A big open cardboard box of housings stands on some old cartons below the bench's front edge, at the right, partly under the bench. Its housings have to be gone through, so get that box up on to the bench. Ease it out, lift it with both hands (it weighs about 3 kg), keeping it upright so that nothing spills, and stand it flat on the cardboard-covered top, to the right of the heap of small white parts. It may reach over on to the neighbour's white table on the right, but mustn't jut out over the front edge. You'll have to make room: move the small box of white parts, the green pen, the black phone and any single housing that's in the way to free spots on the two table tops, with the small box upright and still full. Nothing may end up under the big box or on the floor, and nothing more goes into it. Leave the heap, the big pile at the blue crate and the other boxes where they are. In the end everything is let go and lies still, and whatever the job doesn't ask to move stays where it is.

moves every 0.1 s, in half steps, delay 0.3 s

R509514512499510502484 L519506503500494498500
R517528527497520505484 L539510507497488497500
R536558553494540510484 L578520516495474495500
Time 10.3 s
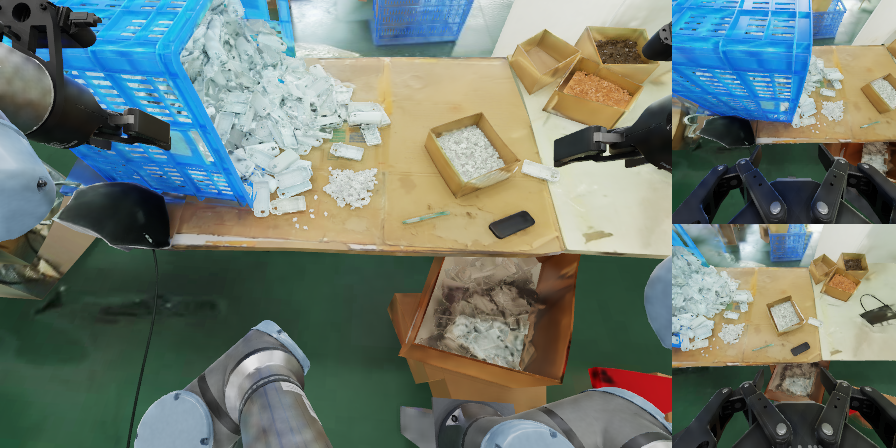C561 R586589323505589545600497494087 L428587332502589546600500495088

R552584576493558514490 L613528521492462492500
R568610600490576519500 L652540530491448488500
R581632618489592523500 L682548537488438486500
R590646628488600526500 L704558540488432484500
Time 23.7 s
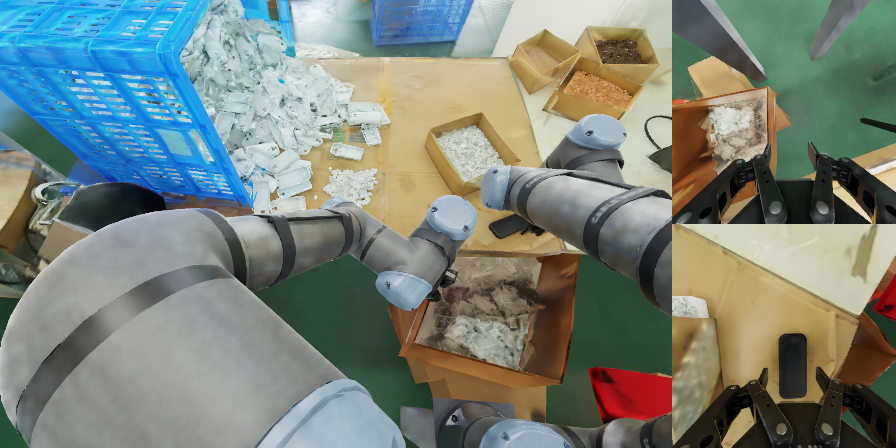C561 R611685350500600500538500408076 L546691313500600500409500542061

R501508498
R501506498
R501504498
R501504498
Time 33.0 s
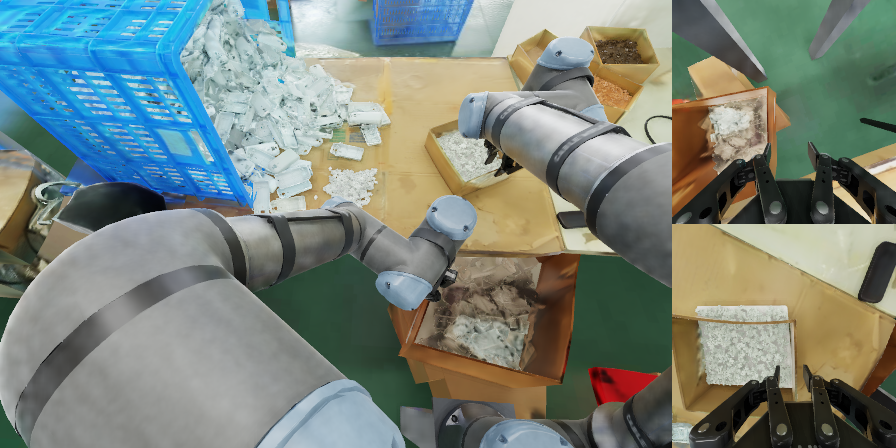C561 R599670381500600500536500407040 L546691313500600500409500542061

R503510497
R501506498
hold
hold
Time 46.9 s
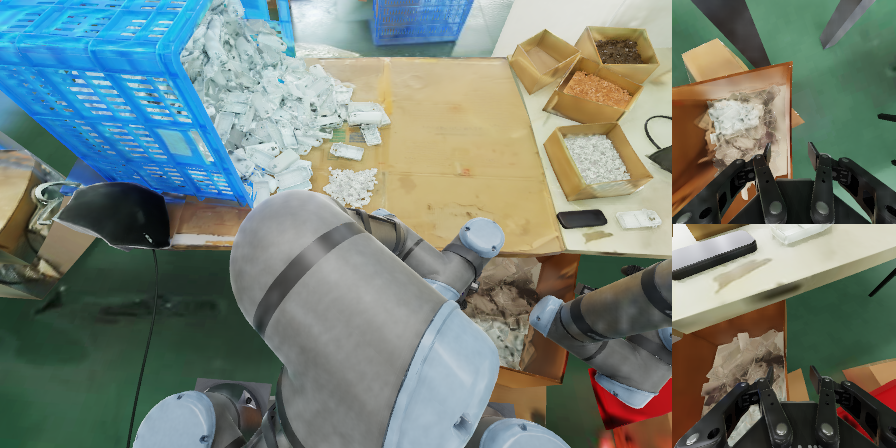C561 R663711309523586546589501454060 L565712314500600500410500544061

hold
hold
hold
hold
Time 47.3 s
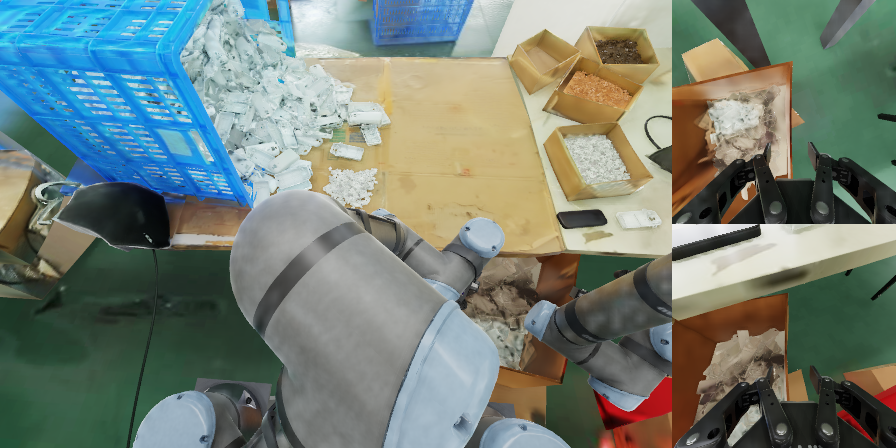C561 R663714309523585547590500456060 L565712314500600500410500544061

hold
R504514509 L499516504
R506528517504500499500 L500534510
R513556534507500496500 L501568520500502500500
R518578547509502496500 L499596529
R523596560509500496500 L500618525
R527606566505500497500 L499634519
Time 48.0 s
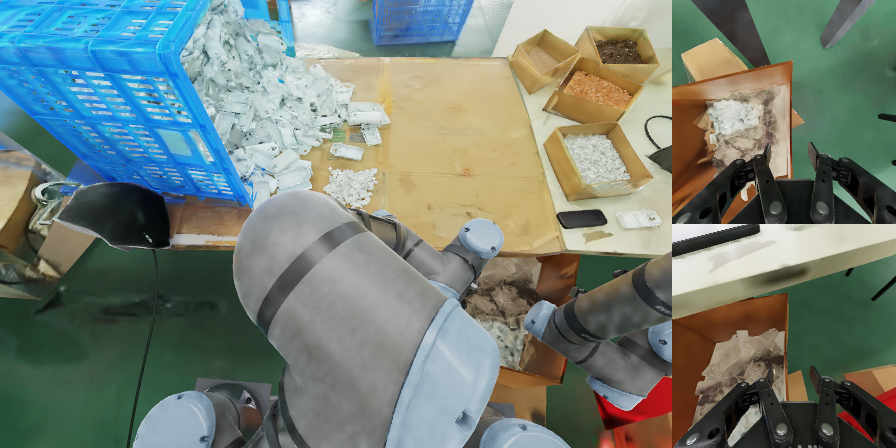C561 R664715310524585548590500456060 L565714315500600500410500544061

R525598560504500499470 L499624513500502500470
R524586554502500500470 L500610506500500500470
R515560537500500500470 L499578504500500500470
R510538524 L499550502
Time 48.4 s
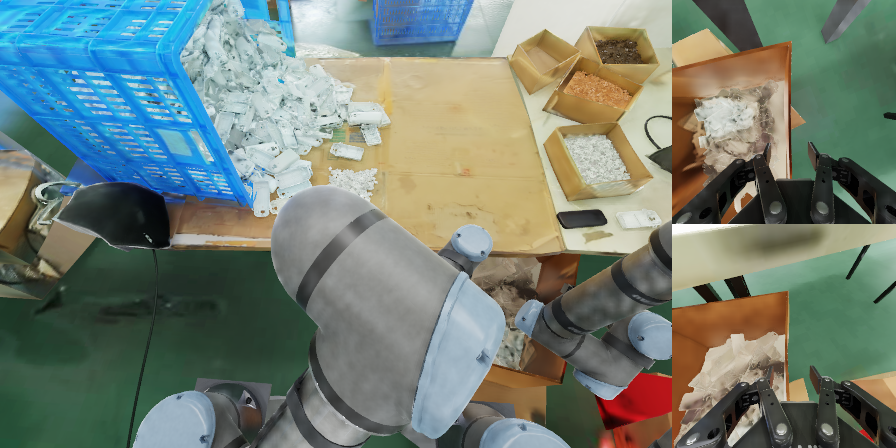C561 R666726316525582551590500456060 L566727317500600500410500544061

R505522513500500500483 L499528502500500500483
R502512508 L498514500
R501506504 L500506500
hold
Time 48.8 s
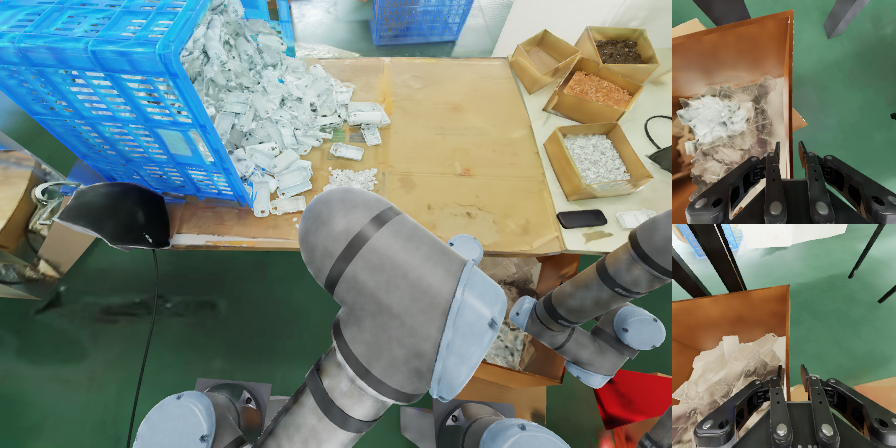C561 R669734321525582551590500456031 L566737318500600500411500545031

hold
hold
hold
R498502500500500500470 L500502502500500500470
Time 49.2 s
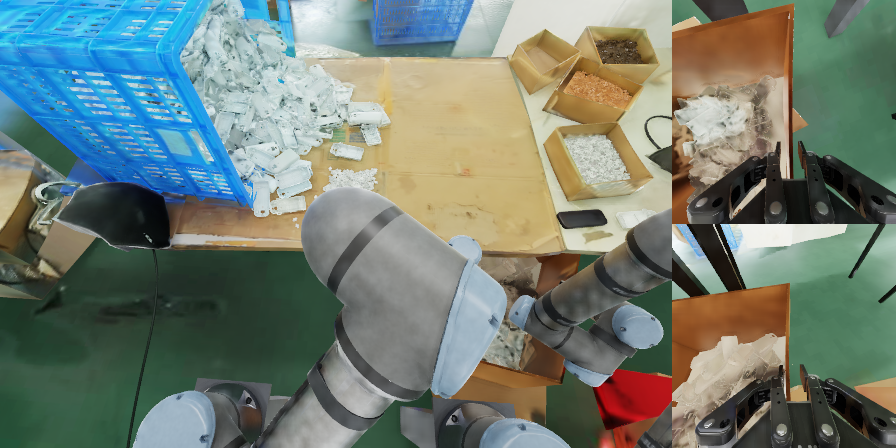C561 R669735322525582551590500456030 L565739318500600500410500545031

R498502500500500500470 L500502500500500500470
R498502500500500500470 L500502500500500500470
hold
R500500500500500500483 L498500500500500500483
R496500501
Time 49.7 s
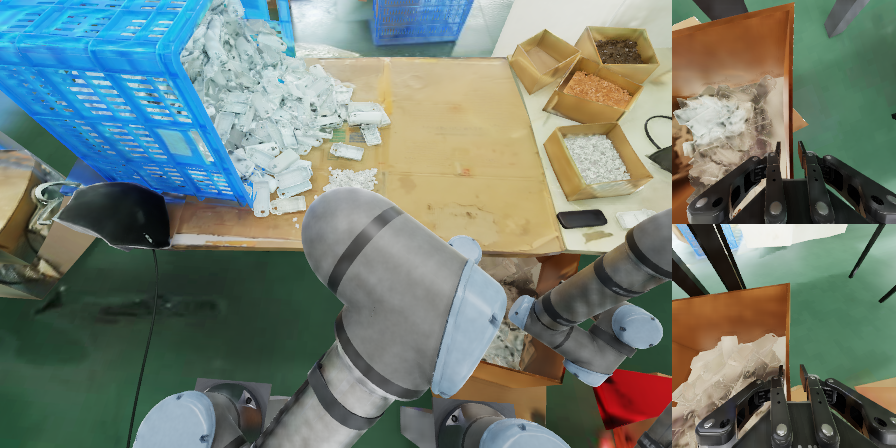C561 R669735322525582551590500456023 L566739318500600500410500545024

R496500501500500500495
R496500501500500500495
R496500501
R496500501
R496500501
R496500501
R496500501
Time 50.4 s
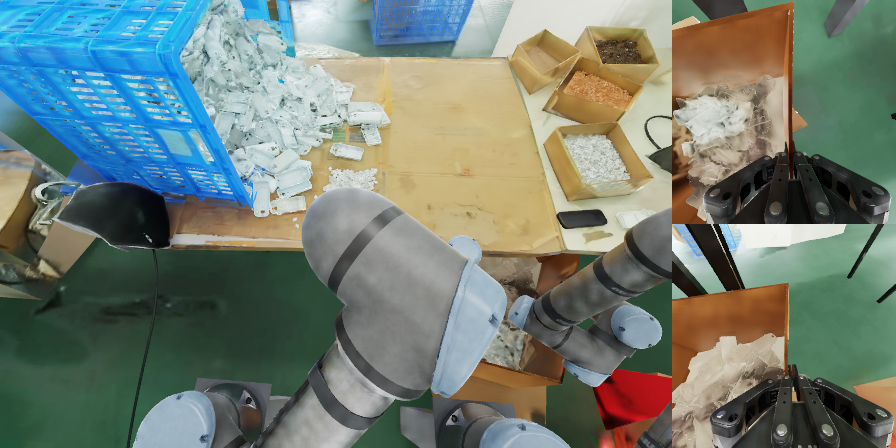C561 R669735322526582551589499455005 L565739318500600500410500545005

R498488500 L501486498
R502474501500496502495 L501470496
R513462503500490502495 L516460471500492500496
R529450507502484500495 L531448451500484500496
R544448512502476500495 L551448423501476498496
R553450514502470500495 L565452404501468498496
R557452513502464500495 L575454387501464498496
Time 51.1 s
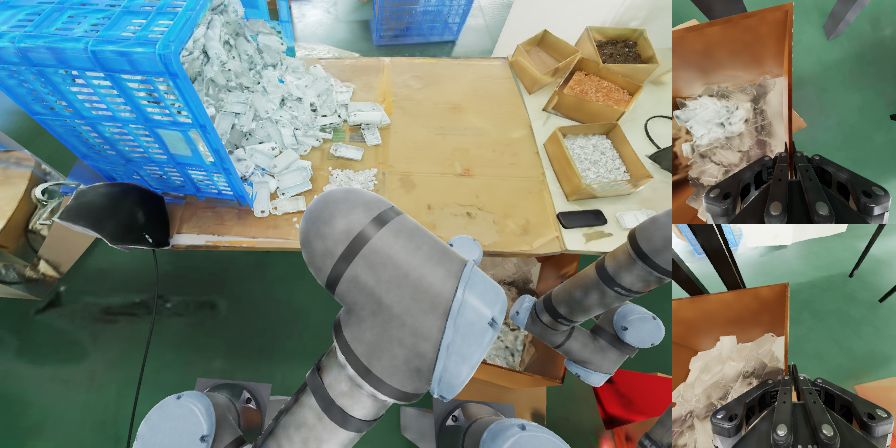C561 R669734321524582551590500457005 L565737317499600500410500544005

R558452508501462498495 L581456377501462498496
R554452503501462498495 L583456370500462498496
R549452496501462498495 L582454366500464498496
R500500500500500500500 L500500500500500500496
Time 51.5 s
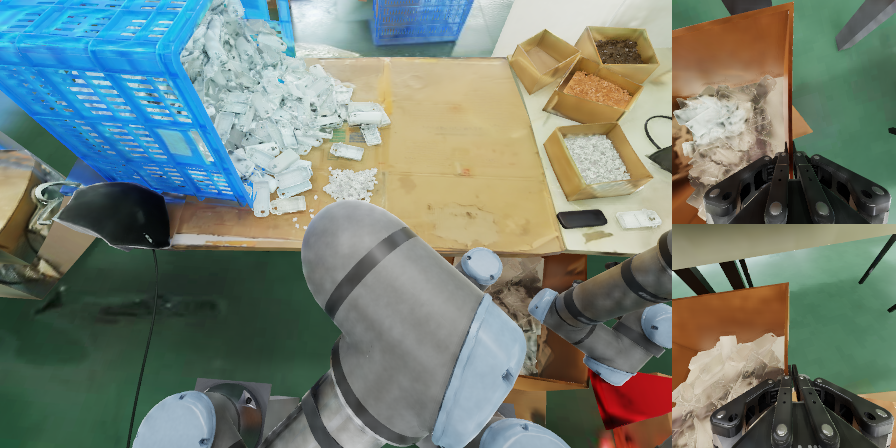C561 R674729323518582553595500467005 L572732306500600500406500533005

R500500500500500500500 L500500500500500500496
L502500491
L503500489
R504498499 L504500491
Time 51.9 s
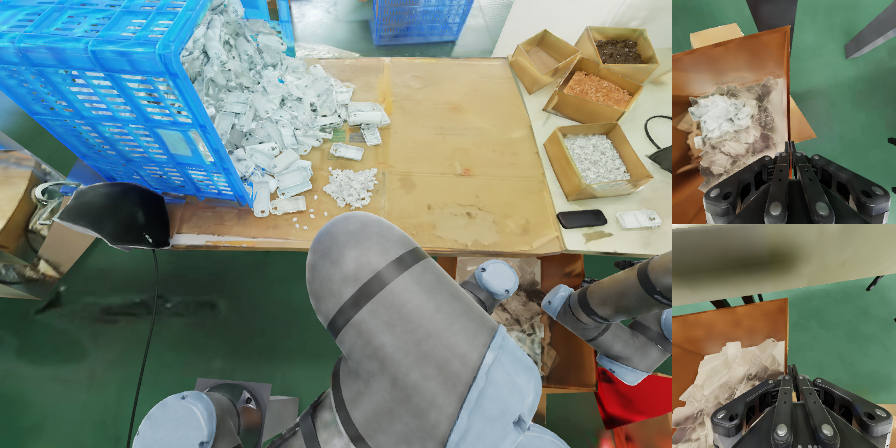C561 R677726324515582555596500473003 L576730301500600500404500527005

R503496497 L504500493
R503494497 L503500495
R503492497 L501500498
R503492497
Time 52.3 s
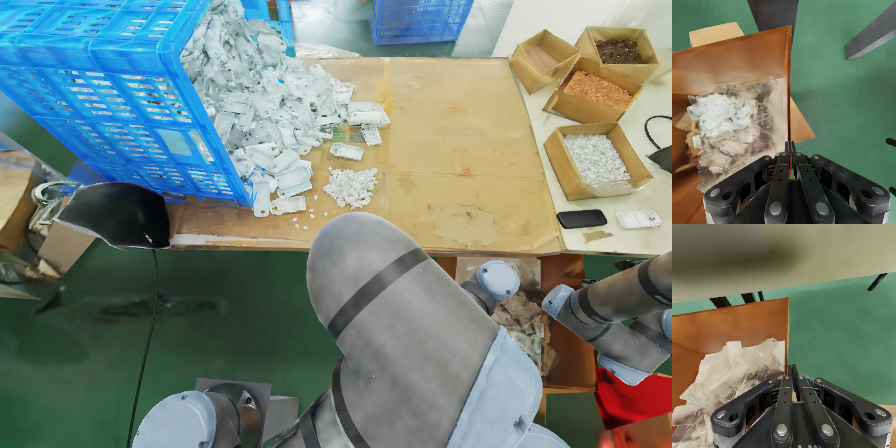C561 R677726324514582555597500474004 L576730301500600501403499526005

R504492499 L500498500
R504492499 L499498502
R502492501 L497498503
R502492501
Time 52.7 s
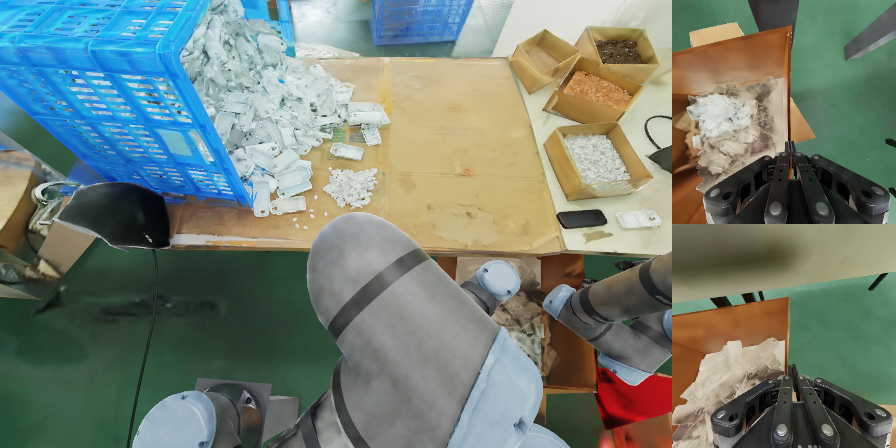C561 R677726323514582555597500475004 L576730300499600501403499526005

R502492501
R502492501
R502494501
R502494501
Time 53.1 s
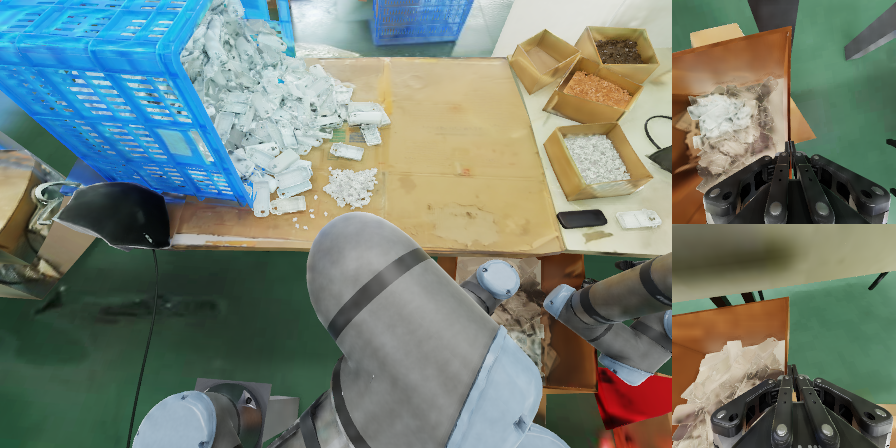C561 R677726323514582555597501475004 L576730300500600500403500526005

R502494501
R502494501
R502494501
R502494501
R502494501502500500523 L499498502500500500522
R502494501502500500523 L499498502500500500522
R502494501502500500523 L499498502500500500522
R502494501502500500523 L499498502500500500522
R504496499500500500511 L498498500500500500511
R504496499
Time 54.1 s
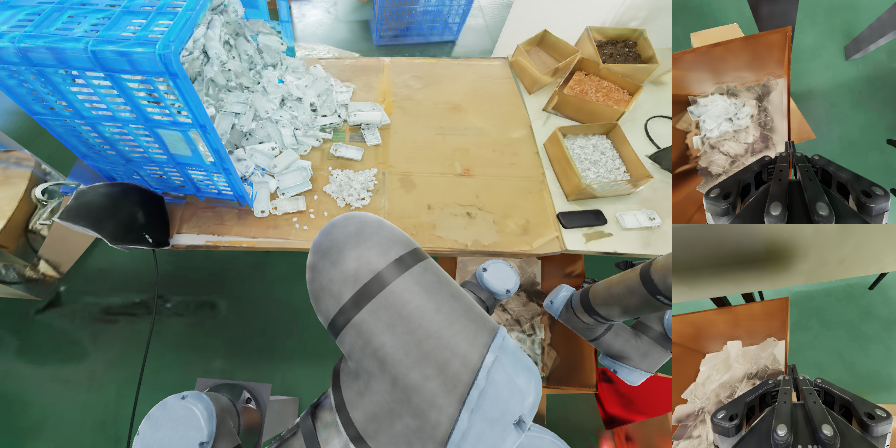C561 R677726323514582555597501475009 L576730300500600500403500526010

R502496500
hold
hold
hold
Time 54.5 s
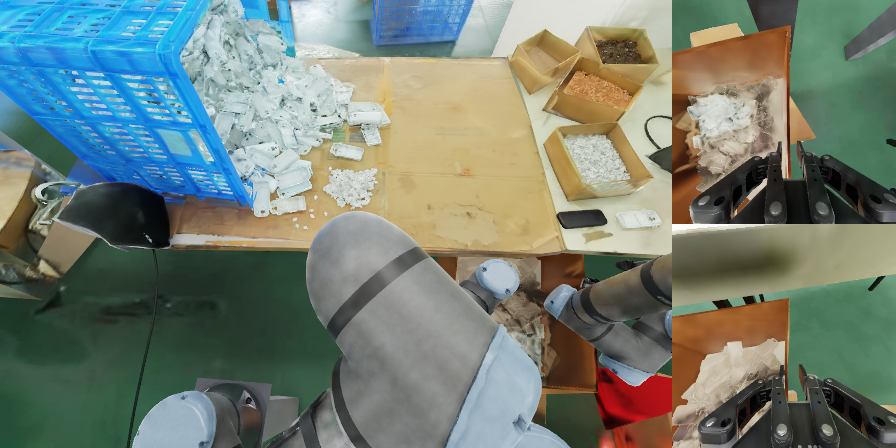C561 R677726323514582555597501475026 L576730301500600500403500526026

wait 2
R497506488496500499500 L502506510
R494514477494500500500 L505512519
R489528457488502503500 L512524538
R483540440483502504500 L515536554
R479550425479502505500 L518546565
R477556415477502506500 L520550573
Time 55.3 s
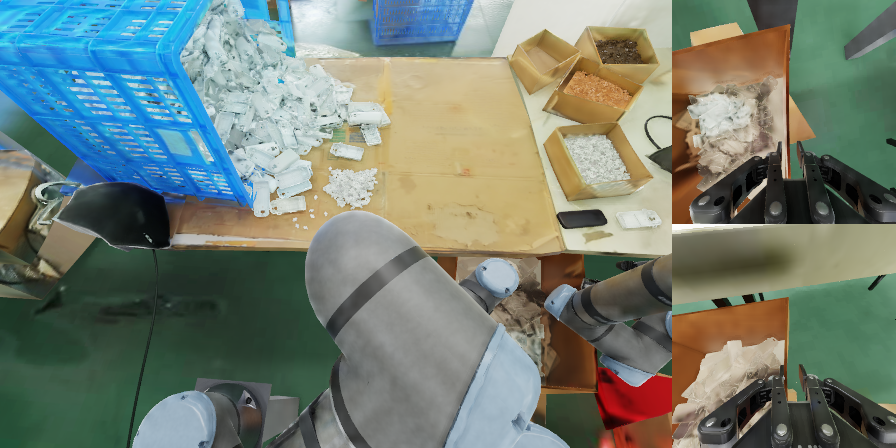C561 R677726322514583554597500475026 L576730302500600500403500526026

R478552421477502506500 L519546567
R480548429481502505500 L515542560498502500500
R485534448486500503500 L511530543
R489524466490500502500 L507520527
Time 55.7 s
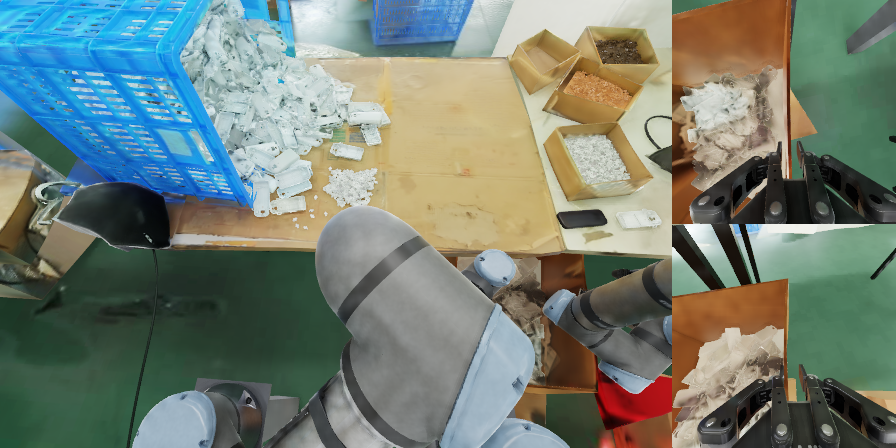C561 R675731315513587548597500474026 L578734309500600500403500526026

R493516481 L503514514
R495510489 L501508506
R499508494 L500506502
R499506496 L500504500
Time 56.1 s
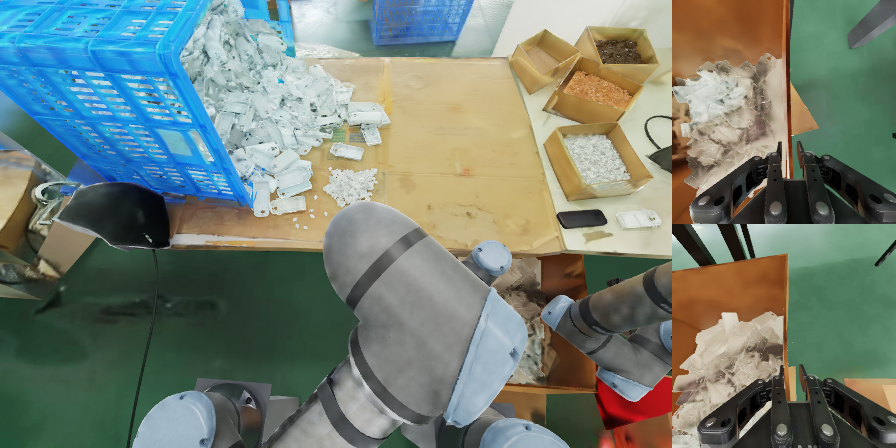C561 R673735308512590542596500474026 L579738315500600500404500527026

R499504496 L500504500
R499504496 L500504500
R500504498 L500504500
R500504498
R500504498
R500504498
R500504498
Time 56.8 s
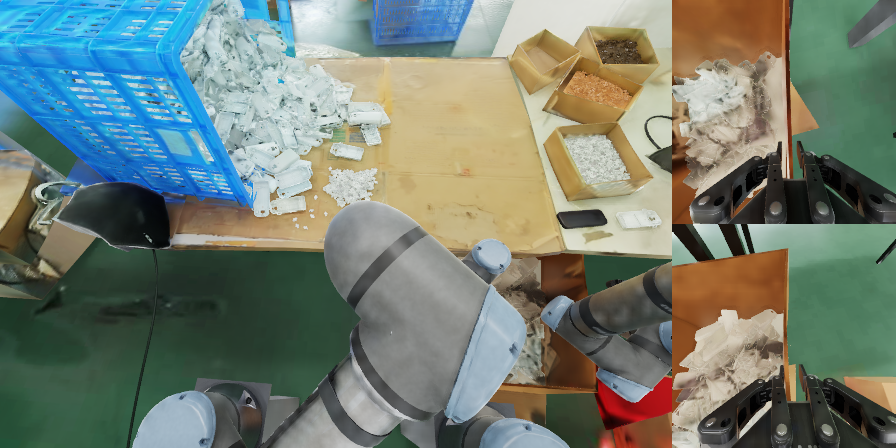C561 R673735307512590541597500474026 L580738315500600500404500527026

R500504498
hold
hold
hold
hold
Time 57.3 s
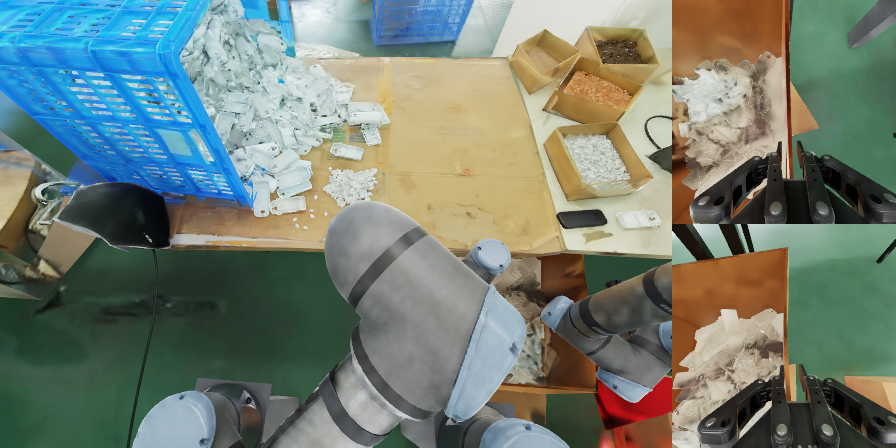C561 R673736307511591541596500474026 L580739315500600499404500527026

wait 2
R500498500500500500474 L500500500500500500474
R500500500500500500474 L500500500500500498474
R500500500500500500474 L500500500501500498474
hold
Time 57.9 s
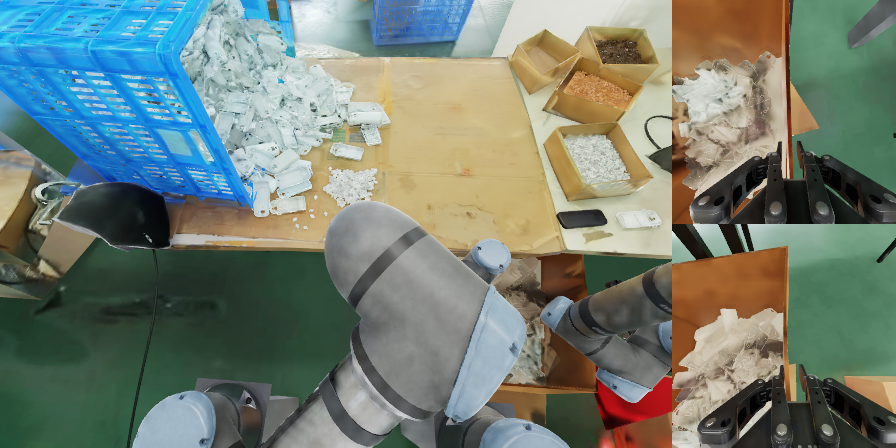C561 R673736307511591541596500474026 L580739315500600499404500527026

R500500500500500500487 L502500500502500500487
L499500502
R502498500500500500495
R502498500500500500495
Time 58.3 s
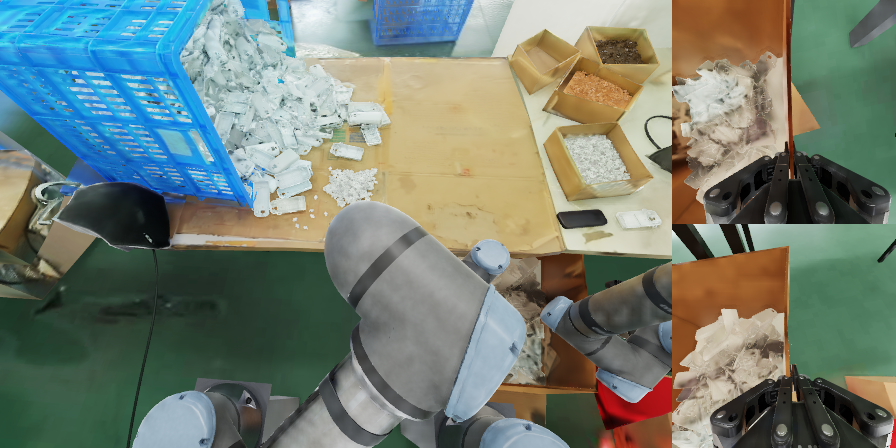C561 R673736307511591541597500474005 L580739315501600499404501527005

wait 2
R500486500 L502488500
R500474500 L505478497500498500496
R514460499500494500495 L516466473500492500496
R529448499501488498495 L530454453500486500496
R544446493501480498495 L545450425500478498496
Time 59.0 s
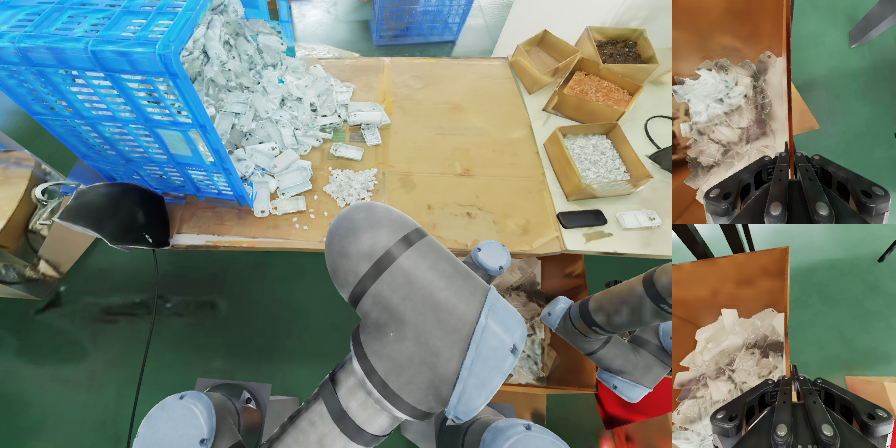C561 R672736307511591541597500474005 L580739315500600500404500527005

R553446489501474498495 L556450402500474498496
R549448475500472500495 L553448384500472498496
R542448463500472500495 L549448372500474498496
R528450448500478500495 L537446375498478500496
